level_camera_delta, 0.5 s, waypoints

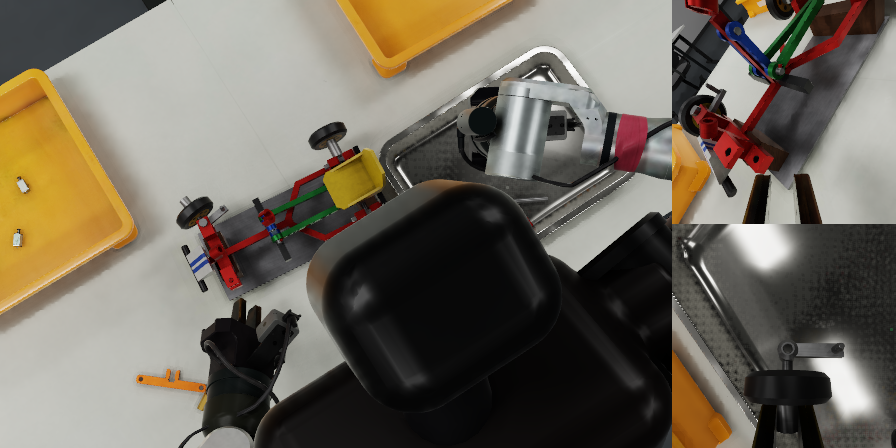R 223 1216 369, 0 96 28, 4 28 -96, 14. L -128 1201 91, 1 53 85, 76 54 -35, 16. Camera 1285, 0 98 18, 100 0 0

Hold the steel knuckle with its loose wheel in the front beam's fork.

R499509501500500499486 L500500500499500500499
